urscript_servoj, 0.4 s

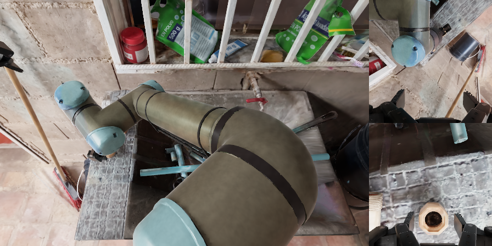R joints 132 -53 85 -123 -90 -36, 425 258 162, 0 0 -100, -98 19 0, 62. L joints 71 -126 112 -104 -82 -62, 382 351 554, 48 -1 -88, -63 69 -36, 87. Camera 78 2 892, 53 -2 -85, -2 -100 2
servoj([2.2961, -0.9205, 1.4787, -2.1445, -1.5791, -0.6354]) # right
rq_move(74) # right
servoj([1.2439, -2.1941, 1.9476, -1.8224, -1.4308, -1.0905]) # left
rq_move(1) # left

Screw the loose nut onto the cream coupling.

servoj([2.2941, -0.9149, 1.4832, -2.1544, -1.5791, -0.6374]) # right
servoj([1.2424, -2.1974, 1.9522, -1.8285, -1.4280, -1.2048]) # left
